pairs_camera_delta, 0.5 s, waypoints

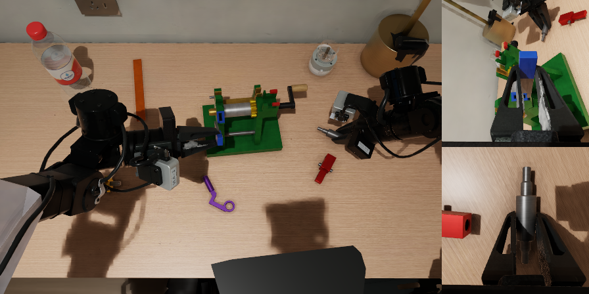R 259 -24 730, -45 12 89, 45 -83 34, 18. L -15 -16 555, 96 -13 25, -1 88 48, 14. Camera 683, 0 -37 -93

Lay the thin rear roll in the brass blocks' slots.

R: position x=+0 y=+0 z=+0 rotation rx=+0.0 ry=-0.1 rz=+0.0 grip=-18 | L: position x=+7 y=-7 z=+1 rotation rx=+0.1 ry=+5.3 rz=-1.6 grip=-14
